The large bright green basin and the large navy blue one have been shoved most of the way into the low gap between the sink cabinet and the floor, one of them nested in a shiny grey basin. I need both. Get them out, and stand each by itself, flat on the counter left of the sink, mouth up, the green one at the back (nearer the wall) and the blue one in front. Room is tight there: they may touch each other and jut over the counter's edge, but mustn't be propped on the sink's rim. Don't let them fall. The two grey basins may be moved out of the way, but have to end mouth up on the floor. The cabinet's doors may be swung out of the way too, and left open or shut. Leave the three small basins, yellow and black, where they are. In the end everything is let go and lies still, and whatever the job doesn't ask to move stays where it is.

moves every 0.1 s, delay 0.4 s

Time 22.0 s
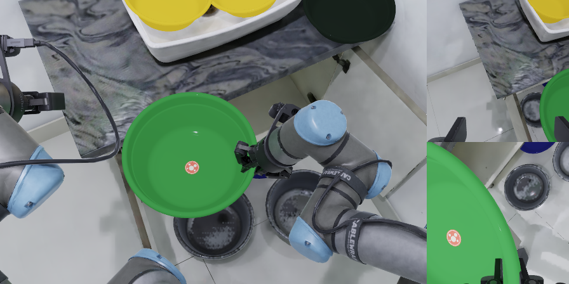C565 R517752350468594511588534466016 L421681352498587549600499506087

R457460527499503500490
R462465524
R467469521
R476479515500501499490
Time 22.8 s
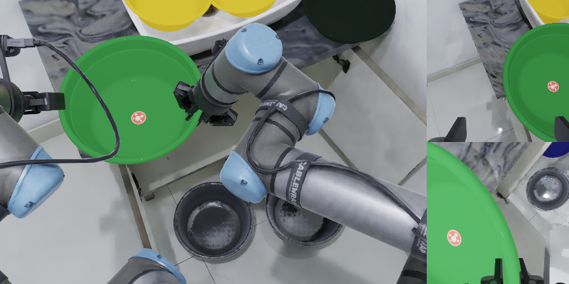C565 R488723367468594512586534462016 L421681352498587549600499506087

hold
R498501502
R491499508500501500490
R481497517500502500490
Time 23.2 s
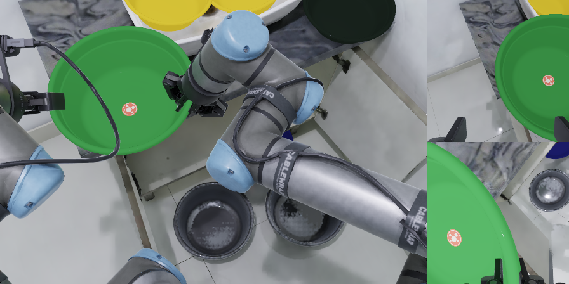C565 R484720369469594512586533461016 L421681352498587549600499506087

R472496528500504500490
R464497537500504500490
R457498545500505500490
R451501551500505500490
R448506557500506500490
R447512561500506500490
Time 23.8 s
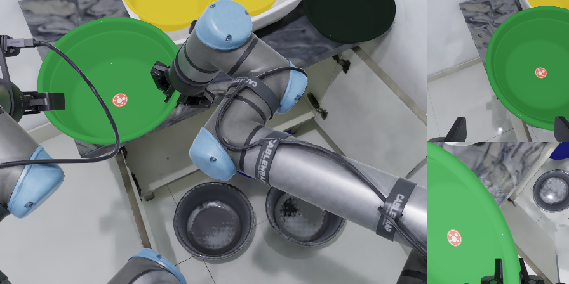C565 R477719376469594513585534459016 L421681352498587549600499506087

R448519563500506500490
R449525564500507500490
R452531564500507500490
R457536562500507500490
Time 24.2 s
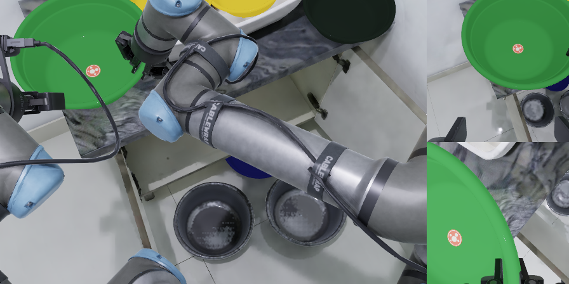C565 R456720397470594516581534453016 L421681352498587549600499506087

R463541559500506500490
R469544554500506500490
R474546549500506500490
R480546543500506500490
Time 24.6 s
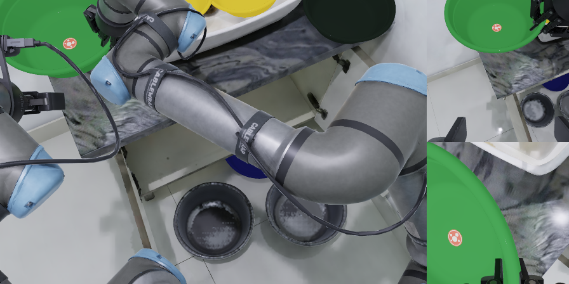C565 R439728416471594518578534447016 L421681352498587549600499506087

R485543537500505500490
R490539531500505500490
R494533524500504500490
R497526517500503500490
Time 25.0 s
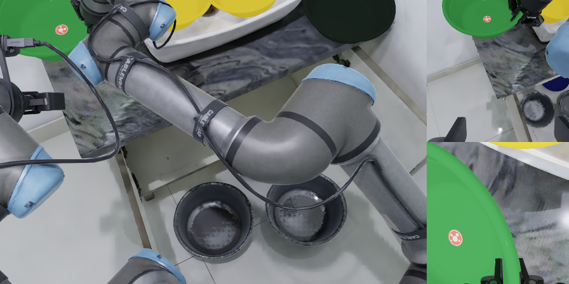C565 R426745437472594521573534441016 L421681352498587549600499506087

R499516510
R499508505
R500503501
R500502501
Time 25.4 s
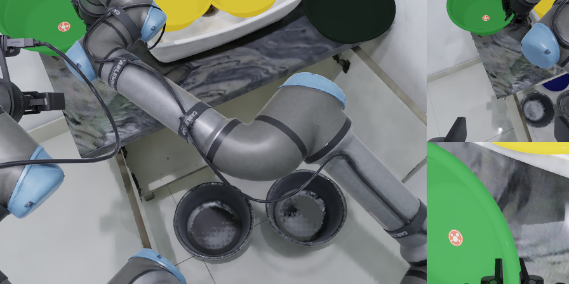C565 R423756446473594522570535437016 L421681352498587549600499506087

R501502500
hold
R501502500
hold
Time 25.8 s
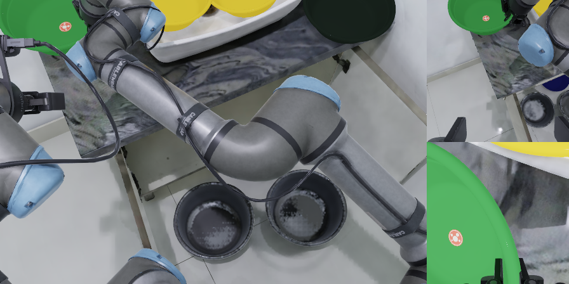C565 R423759448473594522569535437016 L421681352498587549600499506087

R500500501
R500501501
R500502501
R500503500
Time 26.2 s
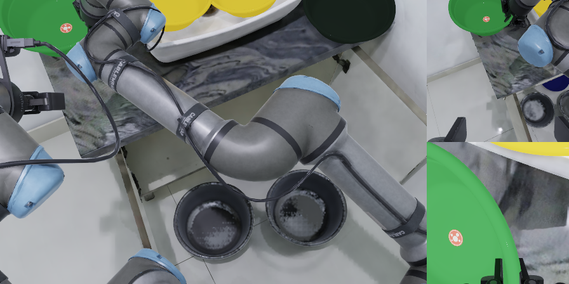C565 R423760447474594522569534437016 L421681352498587549600499506087

R501504500
R501504500
R500501501
R500500501
R500501501
R500503501
R500502501
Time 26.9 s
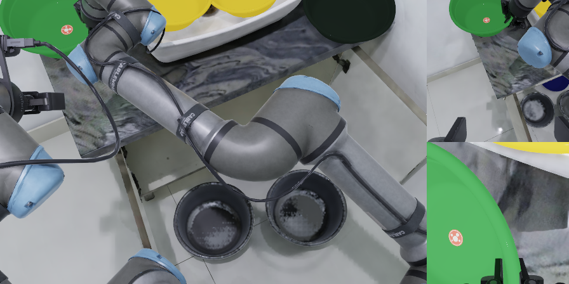C565 R423761447474594522570534437016 L421681352498587549600499506087

R500503501
R501504500
R501505500
R501505500
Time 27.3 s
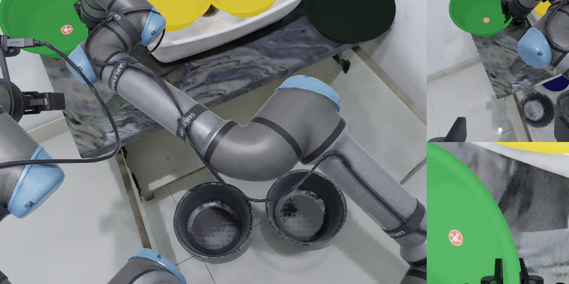C565 R423762448473594522569535437016 L421681352498587549600499506087

R500500501
R500501501
R500503501
R500502501
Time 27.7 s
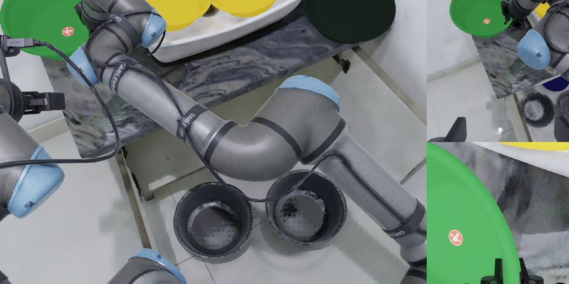C565 R423763447474594522570534437016 L421681352498587549600499506087

R500504501
R501505500
R501504500
R501505500
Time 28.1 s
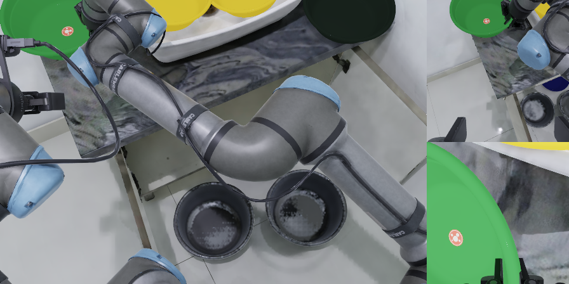C565 R423763448473594522569535437016 L421681352498587549600499506087

R500500500
hold
hold
hold
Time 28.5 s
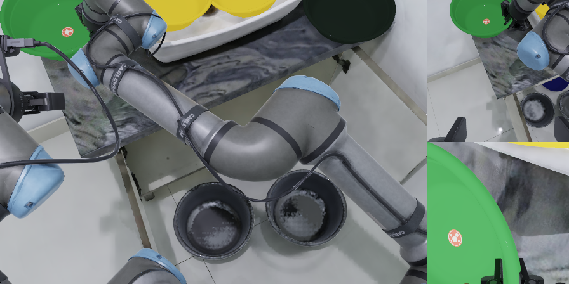C565 R423765447473594522569535437016 L421681352498587549600499506087

R500500500500500500528
R500500500500500500528
R501500500500500500528
R501500500500500500517
hold
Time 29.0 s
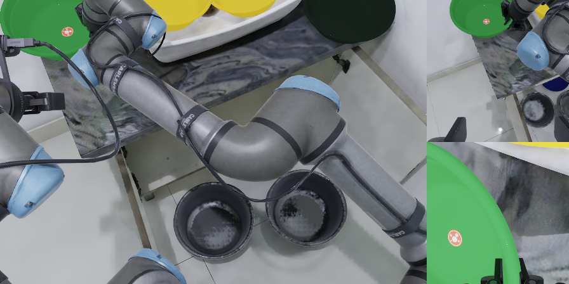C565 R423765447473594522569535437016 L421681352498587549600499506087

hold
R502489498
R505480496
R511470492
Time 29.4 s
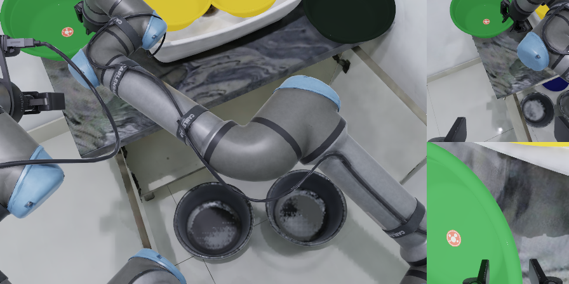C565 R423765447474594522570534437044 L421681352498587549600499506087

R515466489
R523464484500500500540
R528464481500500500540
R537466476500500500540
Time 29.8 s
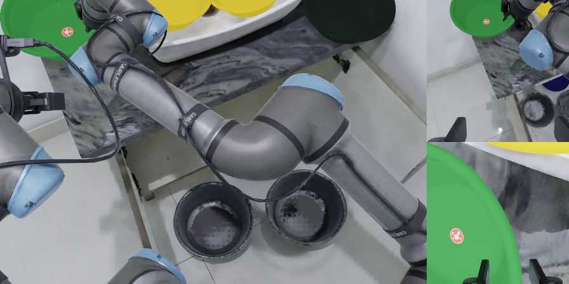C565 R424761446473594522569535437044 L421681352498587549600499506087

R542466474500500500529
R545468472500500500515
R545468472
R545468472
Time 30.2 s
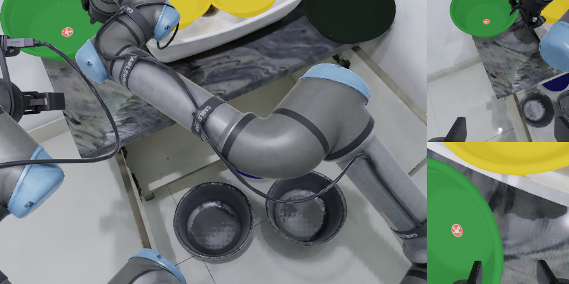C565 R434747440474594522569534437072 L421681352498587549600499506087

R545468472
R545467472
R545468472
R545468472
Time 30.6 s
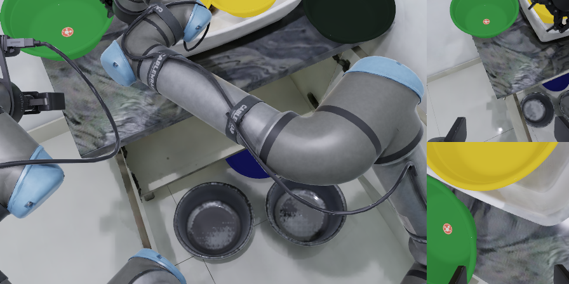C565 R449736431474594522569534437087 L421681352498587549600499506087

R546469472
R542471474
R538474477
R528481482
